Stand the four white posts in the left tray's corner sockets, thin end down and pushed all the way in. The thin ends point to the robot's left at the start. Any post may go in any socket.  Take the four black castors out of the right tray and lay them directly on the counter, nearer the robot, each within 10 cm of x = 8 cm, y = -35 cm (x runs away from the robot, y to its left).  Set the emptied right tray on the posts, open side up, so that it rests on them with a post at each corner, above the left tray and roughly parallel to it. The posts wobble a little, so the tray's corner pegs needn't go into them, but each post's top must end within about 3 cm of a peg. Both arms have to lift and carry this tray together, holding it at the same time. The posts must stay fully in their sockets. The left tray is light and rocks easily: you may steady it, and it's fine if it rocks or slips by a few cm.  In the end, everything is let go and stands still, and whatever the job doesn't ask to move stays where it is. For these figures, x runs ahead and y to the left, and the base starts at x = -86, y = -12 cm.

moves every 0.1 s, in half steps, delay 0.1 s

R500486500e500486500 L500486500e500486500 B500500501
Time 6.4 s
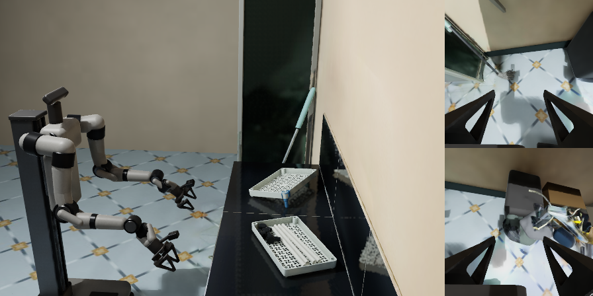C520 R453775639572567481493480402089e337720659 L463773777575565507492520402089e344721776

R502470502e502472502 L500470502e500472502
R502464504e502466502 L500466502e500466502
R502476502e502476502 L500476502e500476500
R502486502e502488502 L500488500e500488500
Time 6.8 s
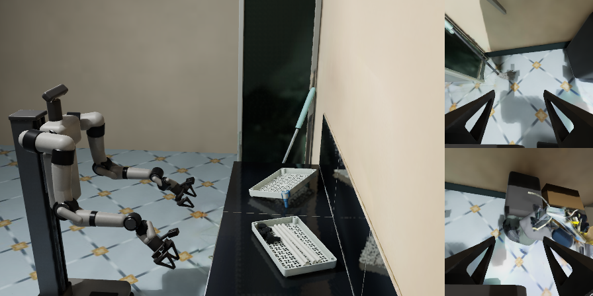C520 R453771639572567481493480402089e337717659 L463769777575565507492520402089e344718776

R502494502e500496502 L500494502e500496500
R502496502e502498502 L500496502e500498500
Re500498502 Le500498502
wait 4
R502496504492486503460 L500484502502506504460
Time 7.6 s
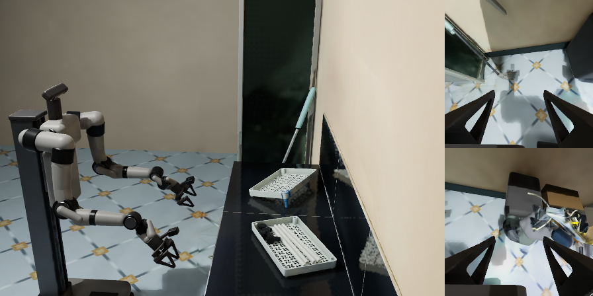C520 R453770639572567481493480402089e337716658 L463768777575565507492520402089e345717777

R503494510482470505460 L502472504503514508460
R501490508477464508460 L506458506503518512460
R506482500476464506476 L507452510505518512472
R508480503476464504491 L504448506505520512488
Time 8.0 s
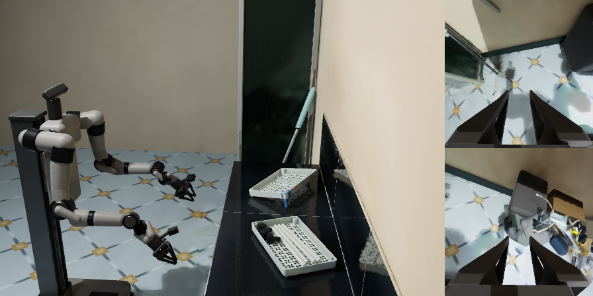C520 R452771642571569488513470405034e336713652 L463764777571570502482521404033e346714782

R506482504476464504500 L500450506505520514500
R505484508476460506500 L499444510507520516500
R507482508474458506500 L499440508507522516500
R506478506472458506500 L499436510507522514500
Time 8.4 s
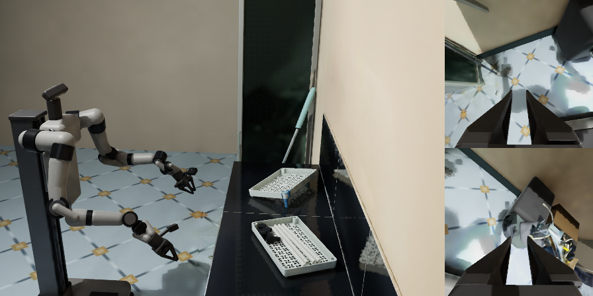C520 R452770645570571497540458419029e337707643 L462755778563577495466521408025e350707791

R506478506472458506500 L497438512507522516500
R504480506473456508500 L493440513507520516500
R503480508473454508500 L493436513507520516500
R503476508470452506500 L491436511509520515500
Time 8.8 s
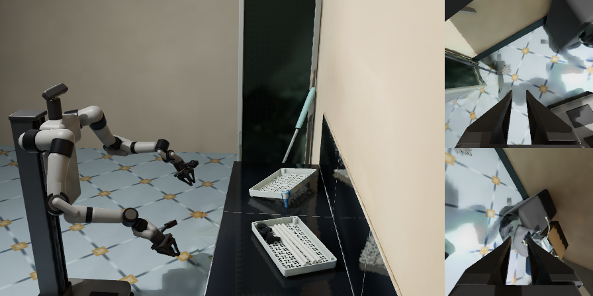C520 R452767648566575506565448444029e339699635 L461744779553584489450520416025e354696801

R503476508470452506500 L489436513509520515500
R501476510473452508500 L487434513509520515500
R503474512473452508500 L485434513511518515500
R501470512472452506500 L483434511511518515500
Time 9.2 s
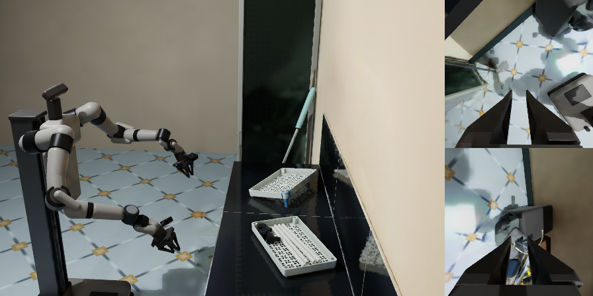C520 R452764652558581513581445481029e343690630 L458734781540591487436518425025e359681808

R499470514472452506500 L481434511511518515500
R495468516475452508500 L477434514511518515500
R495466518475452508500 L475432516513516515500
R495460520475452508500 L473434514513516513500
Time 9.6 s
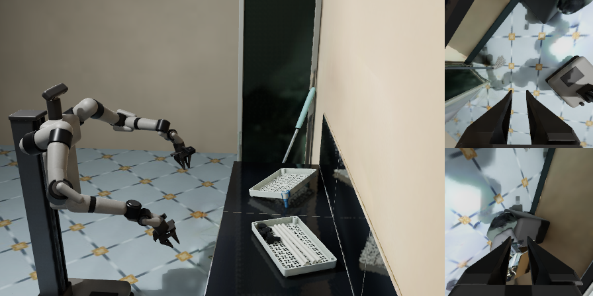C520 R450760657547587517584450521029e346682628 L452723781527596489424514436025e361665812

R492460525475452508500 L471434510513516513500
R488454527476450508500 L465438511513516511500
R484452531478450508500 L462438507513516509500
R482442533479452510500 L460442507513514509500
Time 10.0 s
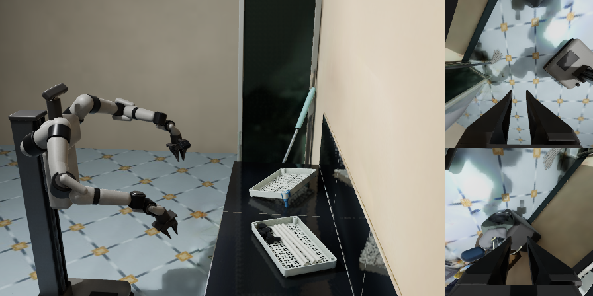C520 R447753663535592517573462557029e351675627 L444713783516599495416510446025e360651814

R477436540479450510500 L458446505513514509500
R472424550481448509500 L456446505513512507500
R466416557483448509500 L454448507513510507500
R458406563485450511500 L455454509512508505500
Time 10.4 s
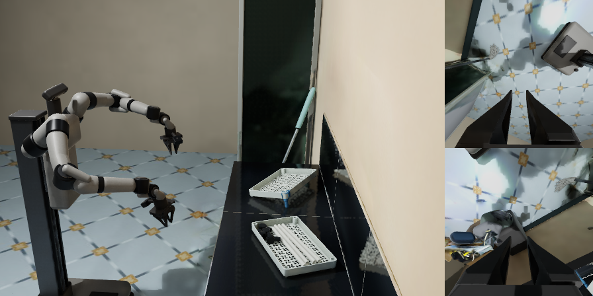C520 R441741670521597512550478584029e354666628 L435704784508600502411508455025e355640815

R451400570485448513500 L455458509510506503500
R451398568485448513500 L455462509510504503500
R454400563485450513500 L457464509510504503500
R460412555485456511500 L459466509508504503500
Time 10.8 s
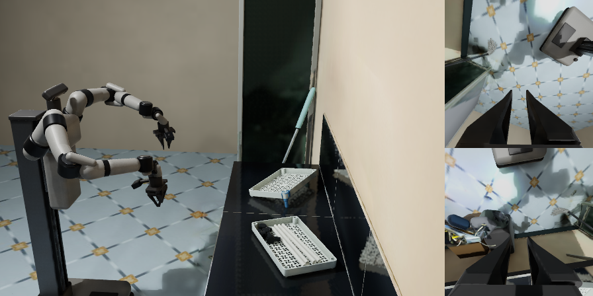C520 R430723683507600506518493598029e359656630 L425697785505599509408508461025e350632816

R465422549487458509500 L461466509508502501500
R482456525492476505500 L476476508
R499482510498494500500e507472512 L492488503e492480495
Re502482506 L498496502e498486494
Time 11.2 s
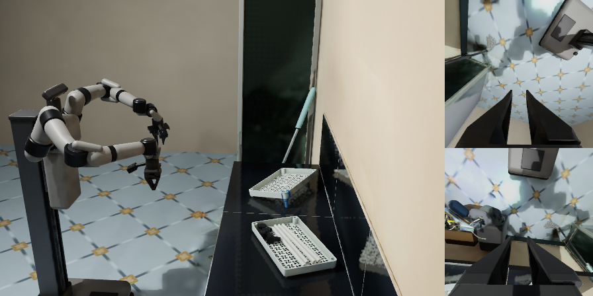C520 R424711691501600500495500600029e364648635 L419693786504599513407508463025e345627817

L506492502
R504492500 L508490497
R504494500 L506492500
R504496500 L506494500
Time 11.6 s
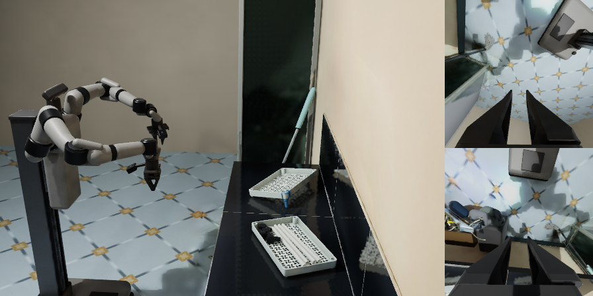C520 R424711691500600500495500600029e364646636 L418693786503599513408508462025e344626816

R502496500 L506494500
R502496500 L506494500
R502496502 L506492500
R502496502 L506492500
R502496500 L504494500
R502496500 L504494500
R502496500 L504494500
R502496502 L504494500
R502496502 L504494500
L504494500
L504496500
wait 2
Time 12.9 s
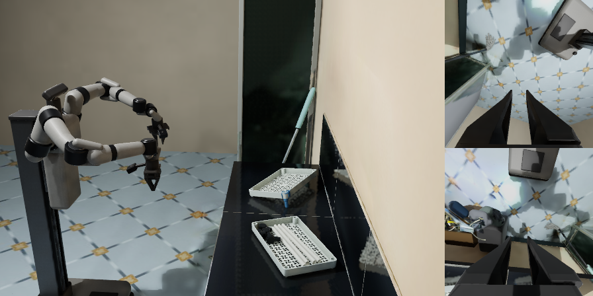C520 R424711691500600500495500600029e364646636 L419693786504599514408508462025e345626816

hold
B505498500
B509496499
B514494499
B517493499
B518492499
B518492499
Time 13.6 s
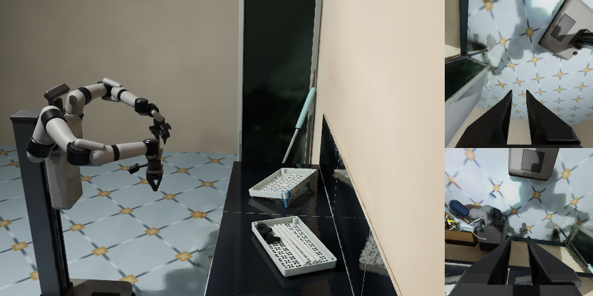C520 R427711690500600500495500600029e367646634 L422693785504599514408509463025e347626815

B518492499
B517492499
B517493499
B517493499
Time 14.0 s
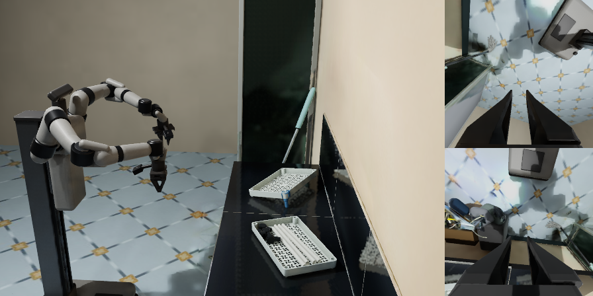C520 R432711687500600500495500600029e371646632 L426693782504599514408509463025e352626812

B518493498
B518492498
B518492499
B518492499
